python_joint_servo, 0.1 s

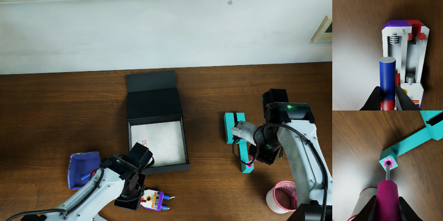R joints -5 101 87 -77 0 -61, 319 -278 160, -1 0 -100, 83 -56 -1, 21. L joints -32 96 59 -54 5 -107, 223 97 62, -8 -6 -99, 96 -26 -6, 13. Camera 60 -7 941, 47 0 -88, -3 -100 -1
right.servo_j([-0.084, 1.760, 1.515, -1.347, 0.005, -1.061])
right.gripper.move(0.021)
left.servo_j([-0.550, 1.673, 1.023, -0.944, 0.084, -1.860])
left.gripper.move(0.013)

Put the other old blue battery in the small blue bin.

right.gripper.move(0.007)
left.servo_j([-0.554, 1.636, 1.053, -0.961, 0.086, -1.883])
left.gripper.move(0.000)
